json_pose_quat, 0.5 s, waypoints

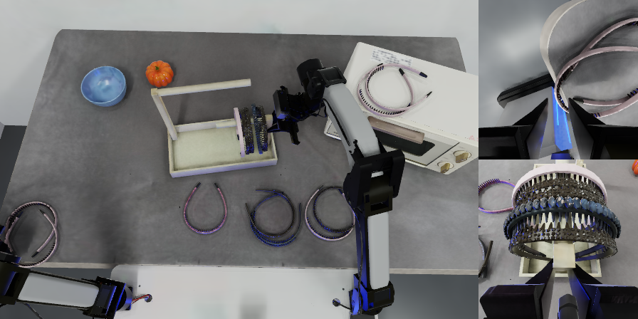R 438 -72 95, -10 64 -76, 99 14 -1, 15. L 79 584 41, -1 -20 -98, 93 -36 7, 26. Camera 4 0 929, 38 1 -93, 1 -100 -1
{"right": {"position": [0.438, -0.072, 0.095], "rotation": [0.265, -0.616, -0.707, -0.223], "gripper": 0.015}, "left": {"position": [0.079, 0.584, 0.041], "rotation": [0.082, 0.822, 0.560, -0.059], "gripper": 0.026}}

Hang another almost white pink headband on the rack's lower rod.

{"right": {"rotation": [0.266, -0.616, -0.707, -0.224], "gripper": 0.000}, "left": {"position": [0.078, 0.583, 0.016], "rotation": [0.074, 0.827, 0.554, -0.052], "gripper": 0.000}}
